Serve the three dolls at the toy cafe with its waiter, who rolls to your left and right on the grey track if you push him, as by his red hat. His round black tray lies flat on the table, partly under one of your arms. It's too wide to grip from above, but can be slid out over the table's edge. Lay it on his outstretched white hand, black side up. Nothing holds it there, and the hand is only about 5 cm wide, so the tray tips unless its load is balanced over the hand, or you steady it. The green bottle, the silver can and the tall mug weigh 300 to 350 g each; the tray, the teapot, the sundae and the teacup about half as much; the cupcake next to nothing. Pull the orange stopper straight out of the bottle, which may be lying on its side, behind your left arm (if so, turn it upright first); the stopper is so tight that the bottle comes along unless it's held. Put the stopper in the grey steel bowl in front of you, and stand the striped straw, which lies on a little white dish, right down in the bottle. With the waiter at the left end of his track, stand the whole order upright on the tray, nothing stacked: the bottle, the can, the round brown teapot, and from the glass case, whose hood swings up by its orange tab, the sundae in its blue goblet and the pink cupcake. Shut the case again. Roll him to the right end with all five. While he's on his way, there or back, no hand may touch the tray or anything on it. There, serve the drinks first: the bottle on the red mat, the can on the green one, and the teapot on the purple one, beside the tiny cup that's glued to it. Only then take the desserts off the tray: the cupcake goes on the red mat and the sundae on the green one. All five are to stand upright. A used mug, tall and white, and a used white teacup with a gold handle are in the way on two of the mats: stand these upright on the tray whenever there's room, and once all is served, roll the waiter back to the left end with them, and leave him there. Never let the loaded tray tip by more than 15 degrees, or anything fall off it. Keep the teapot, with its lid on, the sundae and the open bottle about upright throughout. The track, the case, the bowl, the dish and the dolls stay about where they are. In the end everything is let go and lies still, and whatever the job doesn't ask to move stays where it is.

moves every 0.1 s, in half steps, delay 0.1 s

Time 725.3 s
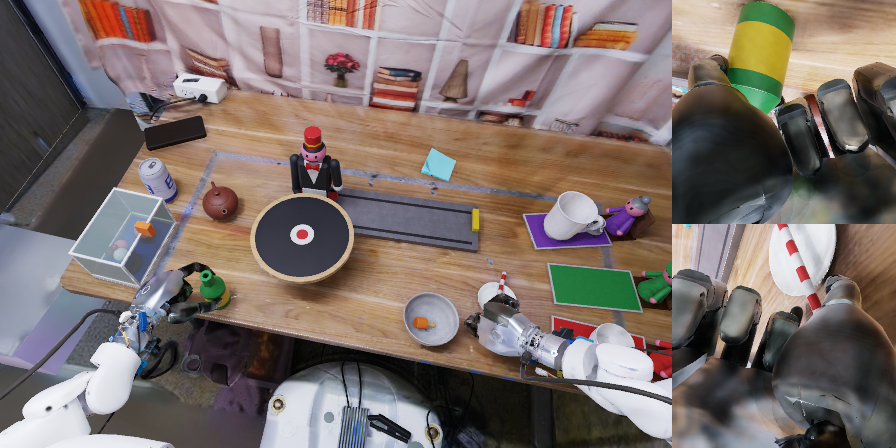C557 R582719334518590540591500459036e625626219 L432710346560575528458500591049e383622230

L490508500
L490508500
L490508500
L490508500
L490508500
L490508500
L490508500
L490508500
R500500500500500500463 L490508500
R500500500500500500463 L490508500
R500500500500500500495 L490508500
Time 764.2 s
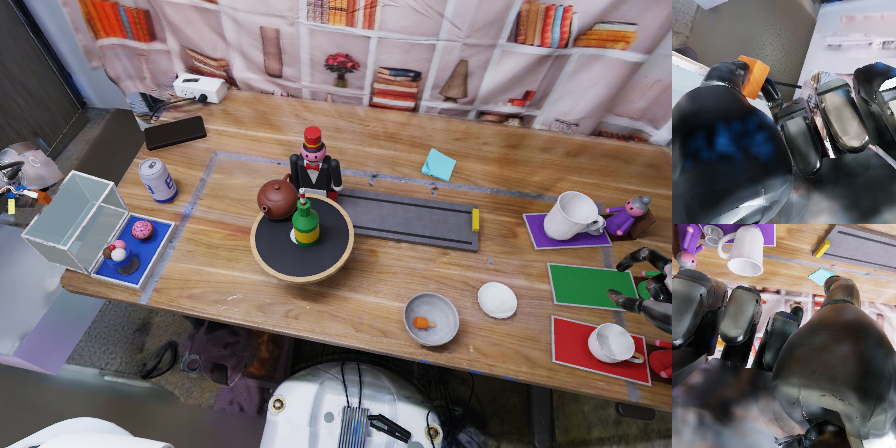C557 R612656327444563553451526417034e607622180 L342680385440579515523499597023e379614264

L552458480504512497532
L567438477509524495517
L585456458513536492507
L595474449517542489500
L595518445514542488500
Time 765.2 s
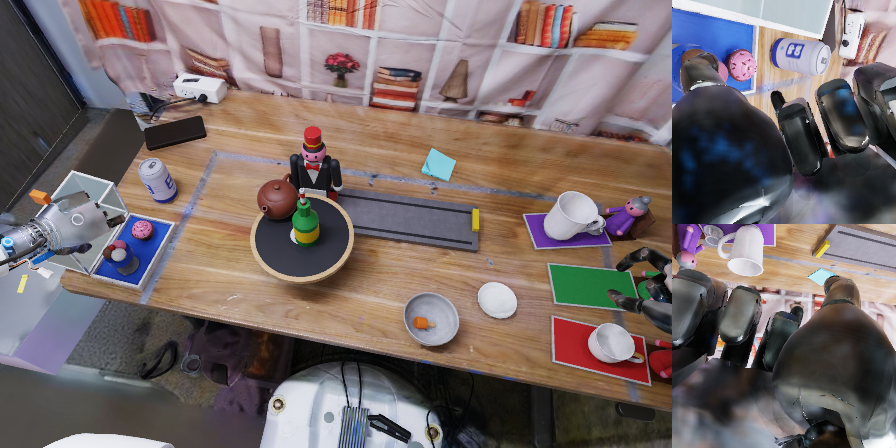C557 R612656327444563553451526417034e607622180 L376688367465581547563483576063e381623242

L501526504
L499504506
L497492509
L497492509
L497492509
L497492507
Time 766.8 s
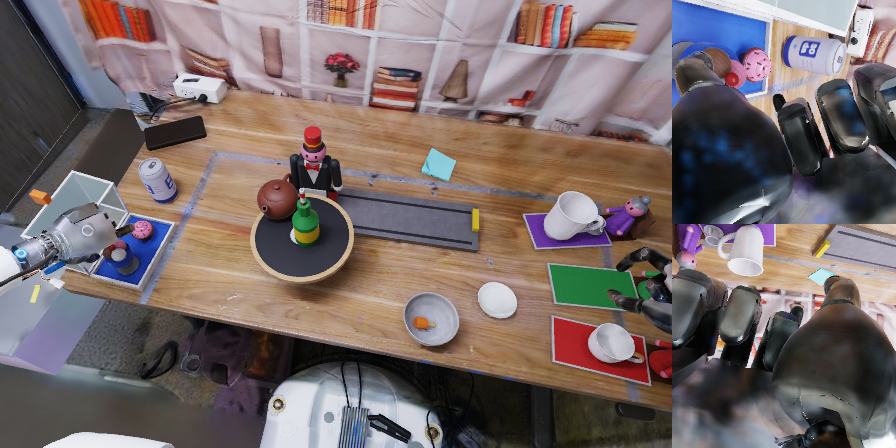C557 R612656327444563553451526417034e607622180 L377695367465581548563482576075e382625242

L506536497
L502528500
L502522500
L502518500
L502518500
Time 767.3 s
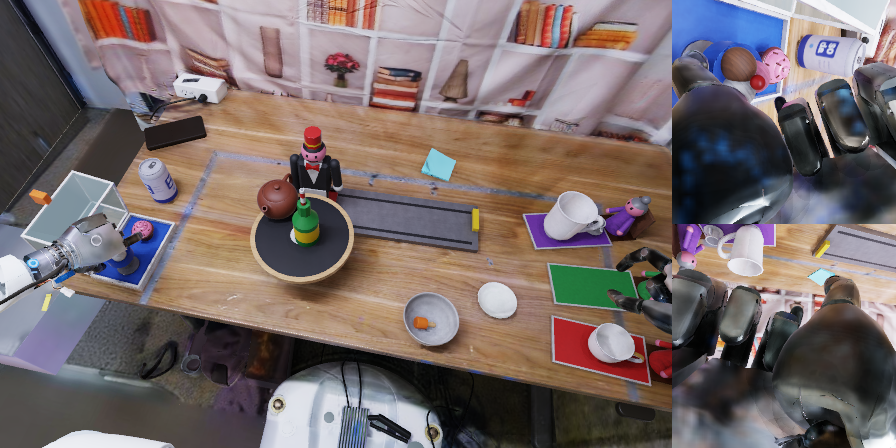C557 R612656327444563553451526417034e607622180 L378702366465581547563483576079e383627243

L500518500
L500518500
L502514500
L502508500
L502504500
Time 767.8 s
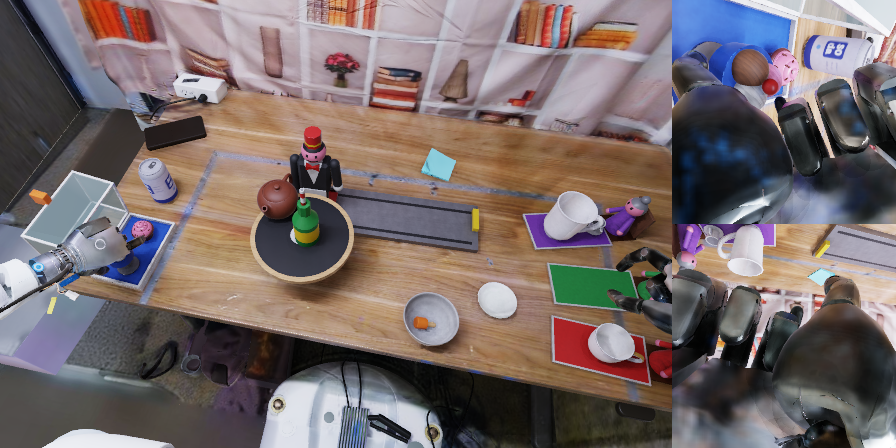C557 R612656327444563553451526417034e607622180 L378705366466581547563483576079e383628244

hold
hold
L500502500500500500460
L500502500500500500460
L500500500500500500460
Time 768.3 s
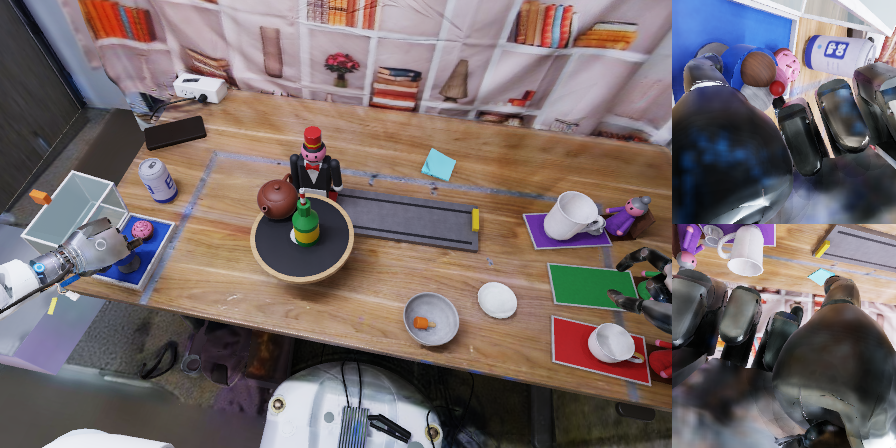C557 R613656327444563553451526417034e607622180 L378706366466581547563483576056e383628244

L500500500500500500460
L500500500500500500460
L500500500500500500460
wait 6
L502478500
L502454498
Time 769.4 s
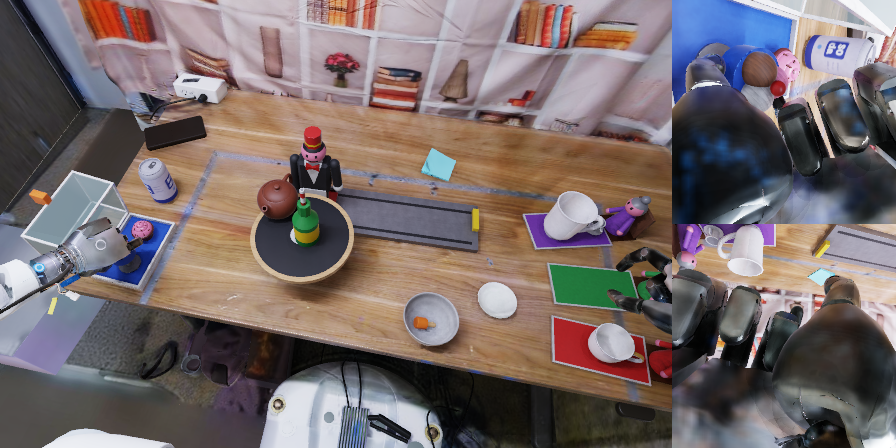C557 R613656327444563553451526417034e607622180 L378705366466581547563483576054e383628243

L532434487502502500490
L563430474502504502490
L591434461502508500490
L598436456500508502490
L604436455500506502490
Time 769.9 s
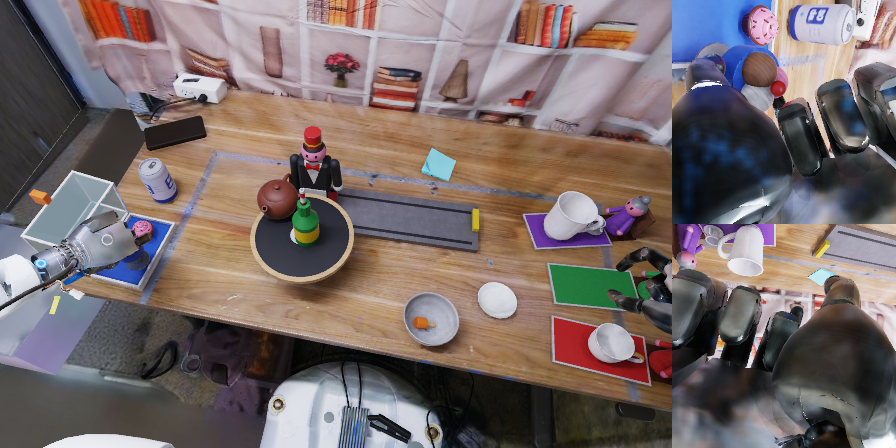C557 R613656327444563553451526417034e607622180 L391691361467582548564483575054e383626234

L606436455502506502490
L609440459502508500490
L612444462500508500490
L615450472500508502490
L618456478502508502490
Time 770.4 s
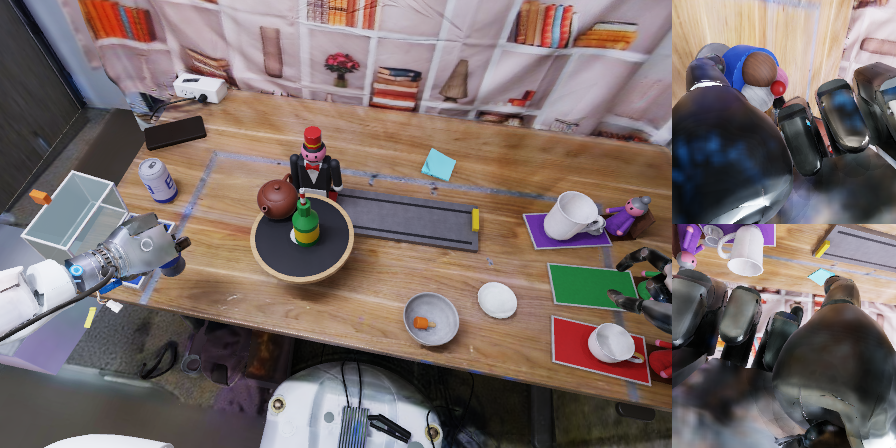C557 R613656327444563553451526417034e607622180 L418678351469582549567483572054e386625224

L625464485502508500490
L630470492502508500490
L632474504502510500490
L635480509502510500490
L636486513502510500490
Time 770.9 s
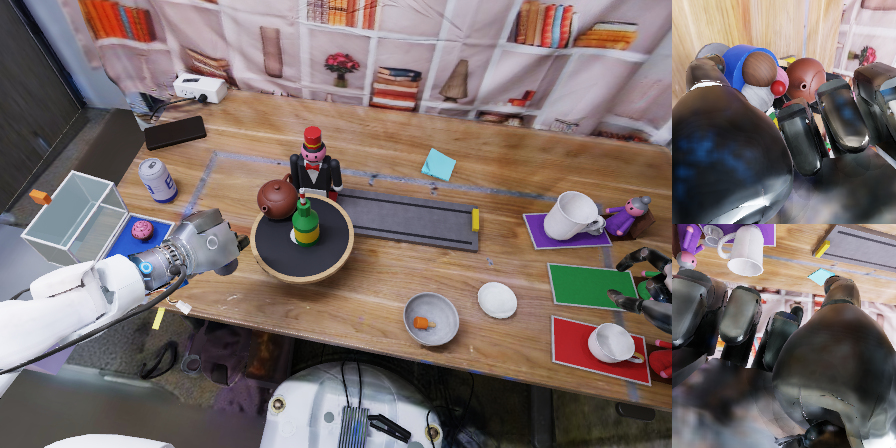C557 R613656327444563553451526417034e607622180 L447671349471581550571483569054e385627230

L638488515500510498490
L632490516500510498490
L624490517502508500490
L589508510502506500490
L557524503502506500490
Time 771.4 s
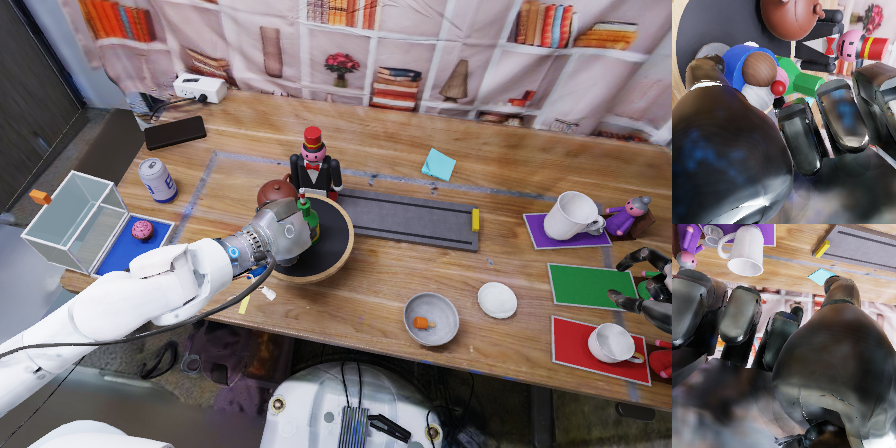C557 R613656327444563553451526417034e607622180 L476669353473581552574483565054e383629256

L524520498
L508508499
hold
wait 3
L500506500
L500514498
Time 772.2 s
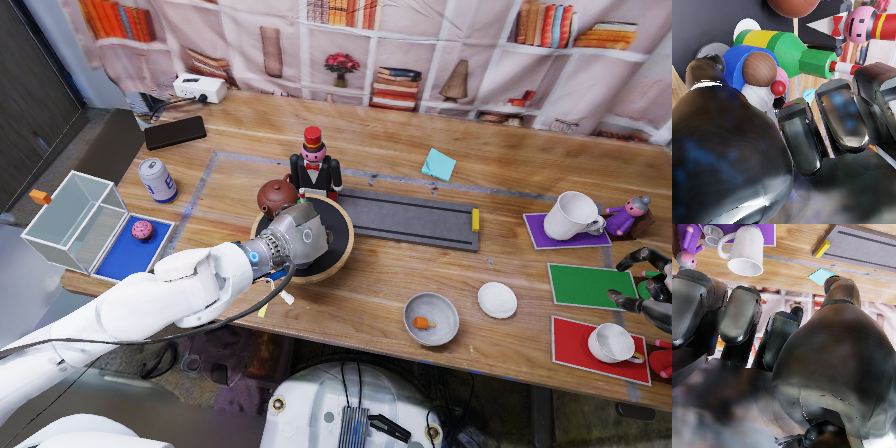C557 R613656327444563553451526417034e607622180 L481672354474581553575482564054e384630261

L499520496
L499520494
L497518494
L499518494
L499516496
